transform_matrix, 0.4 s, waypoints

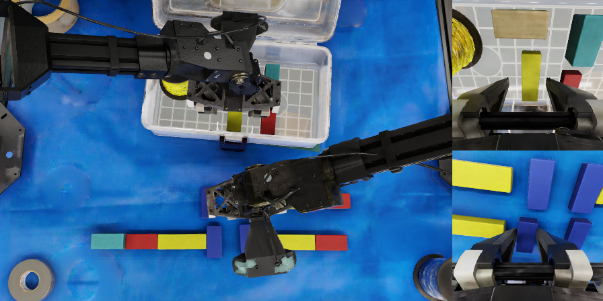R -84 -37 20, 0 0 -100, -12 99 0, 27. L 83 -5 30, 0 0 -100, -7 -100 0, 52. Camera -159 6 787, 21 0 -98, 0 -100 0
right matrix: -0.993 -0.120 0.000 -0.084 -0.120 0.993 -0.004 -0.037 0.001 -0.004 -1.000 0.020; gripper: 0.027
left matrix: 0.997 -0.072 -0.001 0.083 -0.072 -0.997 0.004 -0.005 -0.001 -0.003 -1.000 0.030; gripper: 0.052

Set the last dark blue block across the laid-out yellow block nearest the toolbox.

right matrix: -0.994 -0.113 0.004 -0.087 -0.113 0.994 -0.003 -0.038 -0.004 -0.003 -1.000 0.018; gripper: 0.037
left matrix: 0.996 -0.089 -0.001 0.080 -0.089 -0.996 0.003 -0.005 -0.001 -0.003 -1.000 0.021; gripper: 0.053
